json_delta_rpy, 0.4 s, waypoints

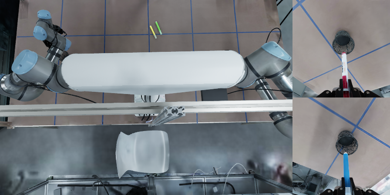R 96 -791 241, -40 -21 -89, 48 -88 -1, 14. L 355 725 251, -39 23 -89, -51 -86 0, 14. Camera -269 26 1637, 18 0 -98, -3 -100 -1

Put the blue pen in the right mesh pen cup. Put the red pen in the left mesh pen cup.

{"right": {"position": {"x": 14.6, "y": 4.2, "z": -85.6}, "rotation": {"roll": -1.4, "pitch": 1.6, "yaw": -0.1}, "grip": 0.00}, "left": {"position": {"x": 14.3, "y": -10.3, "z": -87.5}, "rotation": {"roll": 0.6, "pitch": 1.4, "yaw": 0.0}, "grip": 0.00}}
